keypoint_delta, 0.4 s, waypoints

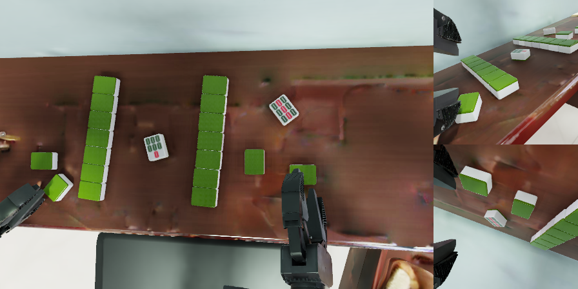R 29 634 -30, 0 47 88, -33 -83 44, 68. L -453 637 -56, 58 46 67, -43 87 -22, 47. Camera 715, -18 98 4, 98 18 0

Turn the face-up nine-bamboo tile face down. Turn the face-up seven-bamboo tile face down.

R498492501423487509581503495 L501498501540493471458504533
